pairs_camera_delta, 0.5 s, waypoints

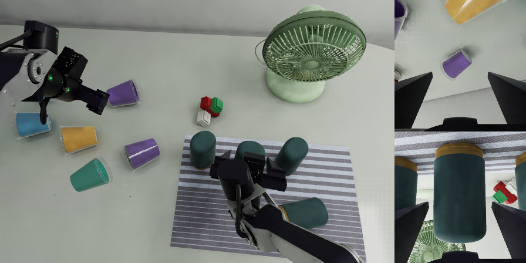R 125 62 724, 18 -47 86, -98 -20 10, 87. L -261 -86 722, 16 6 99, -90 -40 17, 87. Camera 744, 0 -48 -88

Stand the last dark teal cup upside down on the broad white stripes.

R: position x=+5 y=+25 z=-69 rotation rx=-16.1 ry=-6.6 rz=+0.3 grip=+1 | L: position x=+0 y=+0 z=+0 rotation rx=+0.0 ry=+0.1 rz=+0.0 grip=+1
